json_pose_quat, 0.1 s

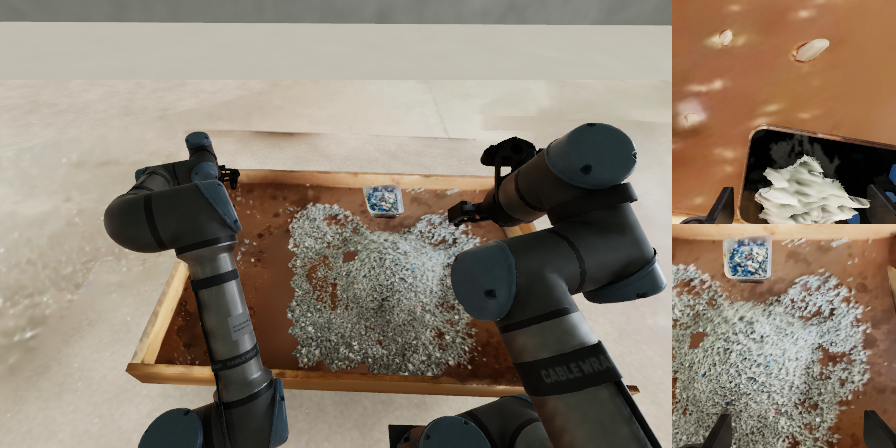R 366 -319 428, 48 -2 -88, 0 -100 2, 88. L 781 414 21, 0 0 -100, -99 -15 0, 88. Camera -78 -34 901, 67 0 -74, 2 -100 1
{"right": {"position": [0.366, -0.319, 0.428], "rotation": [0.012, 0.969, 0.003, 0.246], "gripper": 0.088}, "left": {"position": [0.781, 0.414, 0.021], "rotation": [0.001, -0.757, 0.654, 0.000], "gripper": 0.088}}

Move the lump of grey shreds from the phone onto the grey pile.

{"left": {"position": [0.781, 0.415, 0.020], "rotation": [0.000, -0.756, 0.654, 0.000], "gripper": 0.083}}
